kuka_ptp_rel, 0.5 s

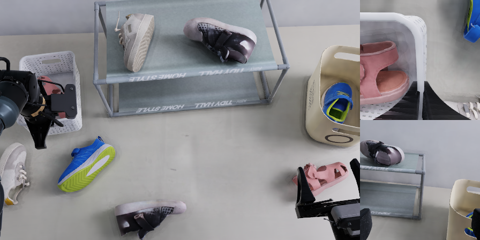R joints 8 2 0 6 9 -10, 187 -280 243, 99 11 -8, 12 -99 7, 100. L joints 1 98 -68 6 56 81, 348 340 119, 13 11 -99, -98 -16 -14, 3. Camera 9 8 855, 43 0 -90, 0 -100 0

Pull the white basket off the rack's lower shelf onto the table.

L: PTP_REL {A1 0.13, A2 4.00, A3 0.99, A4 0.23, A5 -5.29, A6 -0.88}
L: GRIP(0.0)
